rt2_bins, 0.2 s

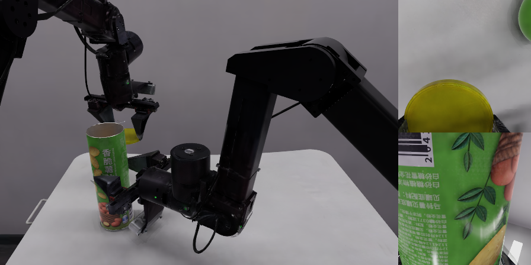R 302 177 121, 53 85 -2, -85 53 -1, 65. L 444 176 135, 12 -5 -99, -38 -92 0, 70. Camera -227 28 447, 91 -2 -42, -3 -100 0

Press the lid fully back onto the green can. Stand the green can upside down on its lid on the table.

0 128 128 128 128 128 128 182 124 128 164 128 128 128 169
